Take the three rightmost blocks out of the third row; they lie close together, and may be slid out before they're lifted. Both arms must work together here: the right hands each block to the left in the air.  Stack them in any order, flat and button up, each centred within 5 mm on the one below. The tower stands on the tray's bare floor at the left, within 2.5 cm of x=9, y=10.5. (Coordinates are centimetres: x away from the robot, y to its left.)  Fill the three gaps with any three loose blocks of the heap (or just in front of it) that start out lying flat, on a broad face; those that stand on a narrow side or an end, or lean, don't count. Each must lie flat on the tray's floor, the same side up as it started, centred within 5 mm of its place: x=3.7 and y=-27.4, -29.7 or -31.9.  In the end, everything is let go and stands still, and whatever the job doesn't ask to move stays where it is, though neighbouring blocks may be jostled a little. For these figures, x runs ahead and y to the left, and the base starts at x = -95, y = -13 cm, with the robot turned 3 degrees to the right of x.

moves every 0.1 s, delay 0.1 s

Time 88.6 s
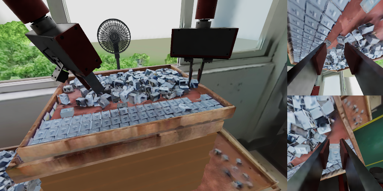C530 R535544354501600501596500473019e600481312 L465538331527591531424501565033e379482266 E486530

R454488503502508499490e450501499
R447489500502509499490e442503497
R442492495502510499490e437507494
R438495490501510500490e434511491
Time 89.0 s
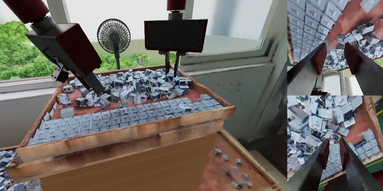C530 R515539355502600503592500460019e579482311 L465538331527591531424501564033e379482266 E486530

R437498485500510500490e433516488
R441502481500510501490e437519485
R444507476499509500490e441521482
R450509475499508500490e446523481
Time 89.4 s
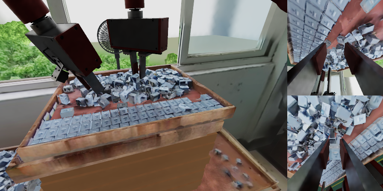C530 R490538349501600503584501446019e552489307 L465538331527591531424501564033e379482266 E486530

R458512475499507500490e455521481
R467511477498506500490e465518483
R476509481498505500490e474515487
R486506489e487507492
